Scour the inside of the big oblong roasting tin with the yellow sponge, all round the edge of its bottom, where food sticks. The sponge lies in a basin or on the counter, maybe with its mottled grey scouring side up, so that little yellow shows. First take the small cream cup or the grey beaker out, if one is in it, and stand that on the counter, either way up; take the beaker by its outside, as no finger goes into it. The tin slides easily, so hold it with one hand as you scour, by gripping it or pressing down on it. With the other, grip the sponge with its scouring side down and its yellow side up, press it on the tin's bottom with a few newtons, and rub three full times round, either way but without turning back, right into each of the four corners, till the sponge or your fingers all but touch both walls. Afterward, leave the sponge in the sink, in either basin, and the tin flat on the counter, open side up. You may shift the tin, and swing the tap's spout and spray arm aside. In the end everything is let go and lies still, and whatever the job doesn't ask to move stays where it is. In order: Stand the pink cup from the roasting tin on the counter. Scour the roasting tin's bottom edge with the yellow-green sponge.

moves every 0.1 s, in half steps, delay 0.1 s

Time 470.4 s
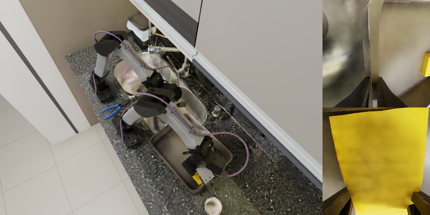C556 R533737325502600506419505441054 L514728381535583457553445435008

R403518447490492520490 L567482559512462479493
R460516490494492510490 L542490532507478488493
R435518538503498525490 L541468497494488483493
R397520583519500539490 L542448460481498477493
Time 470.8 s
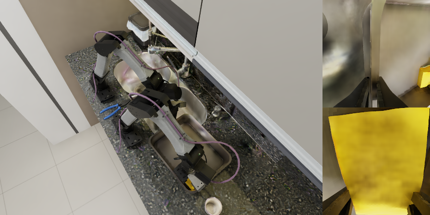C556 R528737322504600508422508437054 L514728381535583457552445435008

R372518612518500541490 L543448463481498477493
R353516633519500542490 L544448466481496477493
R342516648519500539490 L544450466483496478493
R343516651519502539490 L544450466483496478493
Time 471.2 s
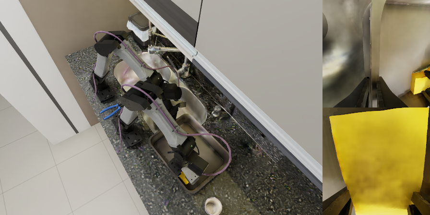C556 R518736332502600506423506437054 L514728381535583457552445435008

R346514648520504537490 L544450466483496478493
R347514646520504537490 L544450466481496477493
R347512644521504536490 L544450466483496478493
R344512644519504535490 L546450467483496478493
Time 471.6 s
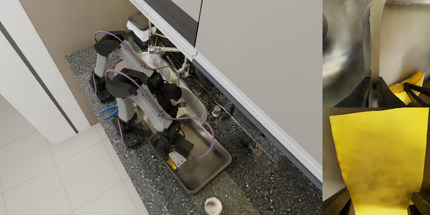C556 R507736346502600505423505436054 L514728381535583457552445435008

R407510586507504523490 L540458472485496482493
R467510527496506511490 L534466478489496484493
R486510503501508514490 L515484490495500492493
R493508500503508514490 L497502501500502500493
